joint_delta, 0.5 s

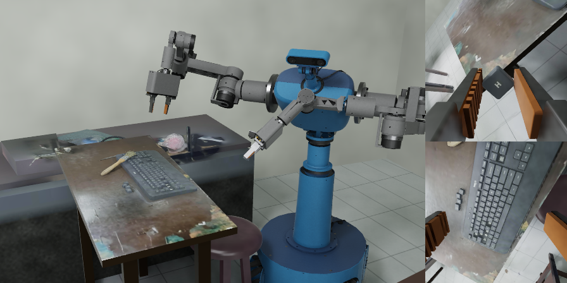R joints 88 15 -100 -83 -117 -45, 488 -552 250, 27 -9 -96, -90 34 -28, 68. L joints -60 104 -68 -68 56 -8, 622 -114 176, 57 -51 -64, -82 -25 -52, 22. Base. Camera 2053 426 784, -85 -40 -34, -43 90 0

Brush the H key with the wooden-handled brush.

R361540581397537783500 L500500500500500500496 B500500500
